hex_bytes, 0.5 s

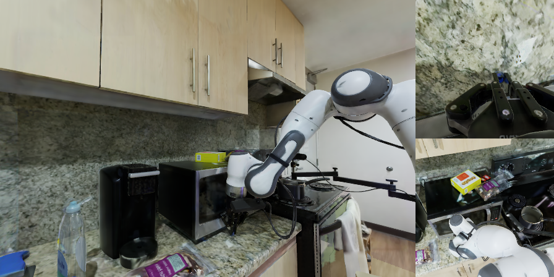R 105 373 735, -7 99 16, -94 -1 -35, 17. Camera 353, 0 -4 100, 100 0 0

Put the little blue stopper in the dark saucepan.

8AF7D16087EB80B7FCFFF
